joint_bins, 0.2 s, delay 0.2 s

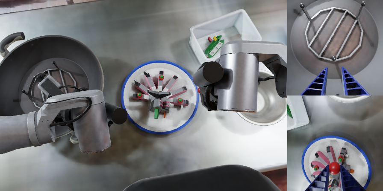R joints -77 -71 62 -128 -74 87 79, 355 -198 170, 25 -13 -96, -97 3 -26, 20. L joints -74 52 -75 -120 45 104 -36, 403 205 120, 47 40 -79, 64 -77 0, 27. Camera 155 11 838, 30 -5 -95, -17 -99 0

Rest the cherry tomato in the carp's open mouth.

127 155 138 131 148 135 163 35 128 128 128 128 128 128 128 68
